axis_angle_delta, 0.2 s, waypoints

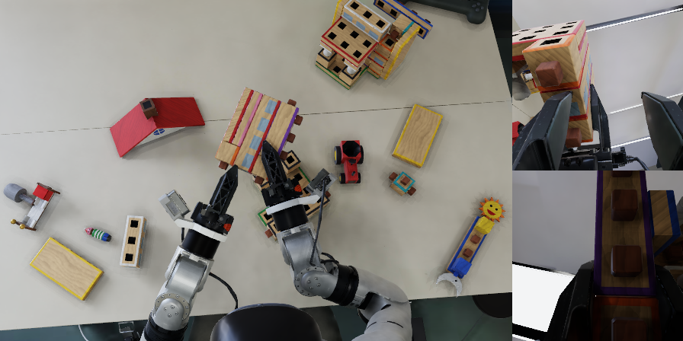R 349 -27 207, 95 24 17, 19 -7 -98, 31. L 305 31 230, 86 -47 21, -27 -6 96, 52. Camera 69 12 950, 31 -2 -95, -8 -100 0

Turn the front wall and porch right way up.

right position: -0.4 0.5 2.3; rotation: 0.88 -0.38 0.28 6.9; gripper: 1.8
left position: 0.3 0.3 -0.3; rotation: -0.21 0.32 0.92 2.0; gripper: 5.2
